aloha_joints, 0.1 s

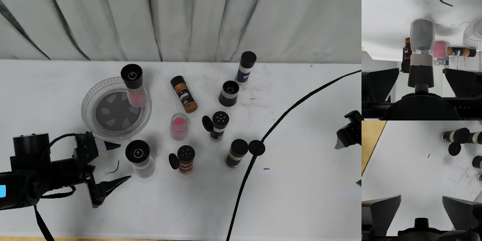R joints -11 84 72 -64 -6 48, 301 -290 248, 25 6 -97, 82 51 24, 68. L joints 9 112 38 13 61 56, 336 148 108, 36 -83 -43, 91 41 -3, 80. Camera 149 1 719, 44 2 -90, 3 -100 -1
[0.151, 1.953, 0.663, 0.222, 1.061, 0.979, 0.95, -0.198, 1.465, 1.249, -1.114, -0.108, 0.839, 0.82]

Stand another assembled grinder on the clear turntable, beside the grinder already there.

[0.180, 2.092, 0.677, 0.335, 1.161, 1.039, 0.97, -0.198, 1.465, 1.249, -1.114, -0.108, 0.839, 0.82]
